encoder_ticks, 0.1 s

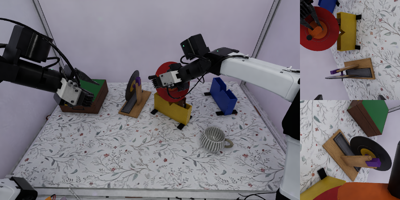R joints 37 109 106 -38 -18 -84, 393 -37 257, 35 68 -64, 63 34 70, 20. L joints -33 66 83 -58 19 93, 234 188 341, 41 -65 -64, -54 39 -74, 55. Camera -166 -6 654, 76 3 -65, 3 -100 -2
2474,3287,3249,1614,1839,1090,20,1676,2801,2987,1387,2265,3103,55

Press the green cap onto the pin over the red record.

2470,3250,3217,1707,1930,968,0,1676,2801,2987,1387,2265,3103,56
